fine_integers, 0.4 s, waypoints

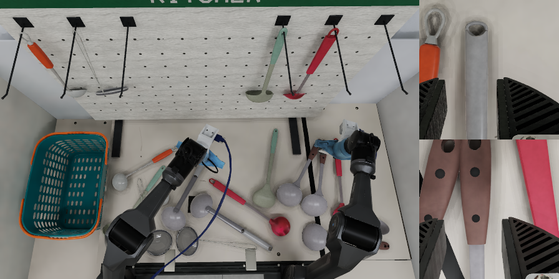R 405 -446 77, 16 -6 -99, -33 -94 0, 35. L 402 8 88, 22 -12 -97, -47 -88 0, 30. Camera 148 4 1021, 32 -2 -95, -2 -100 1
40546,-44635,7733,30541,-5247,2579,3453,40204,825,8801,29616,-7426,3719,2968

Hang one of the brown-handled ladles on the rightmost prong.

38083,-43810,4238,30723,-5310,1418,3427,40086,859,6123,29861,-7530,2970,2916
